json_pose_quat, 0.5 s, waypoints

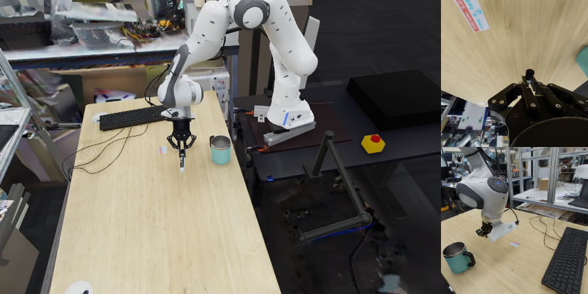R 497 117 75, 9 54 -84, -99 14 -1, 16. Camera 504 1049 1050, -13 -69 -71, -98 19 0
{"arm": {"position": [0.497, 0.117, 0.075], "rotation": [0.220, -0.629, 0.723, 0.182], "gripper": 0.016}}

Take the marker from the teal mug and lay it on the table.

{"arm": {"position": [0.514, 0.118, 0.015], "rotation": [0.247, -0.608, 0.723, 0.215], "gripper": 0.000}}
